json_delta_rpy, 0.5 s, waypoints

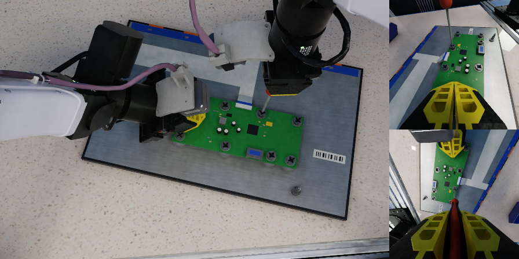R 272 -118 158, 0 0 -100, 100 -4 0, 18. L 271 -10 44, 0 -83 -55, -100 5 -8, 0. Camera -19 31 711, 37 -5 -93, -8 -100 2

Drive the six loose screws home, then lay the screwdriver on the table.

{"right": {"position": {"x": 2.0, "y": 0.9, "z": -7.6}, "rotation": {"roll": -1.0, "pitch": 0.1, "yaw": -68.3}, "grip": 0.00}, "left": {"position": {"x": -13.6, "y": 11.4, "z": -24.0}, "rotation": {"roll": 4.0, "pitch": 4.4, "yaw": 0.6}}}
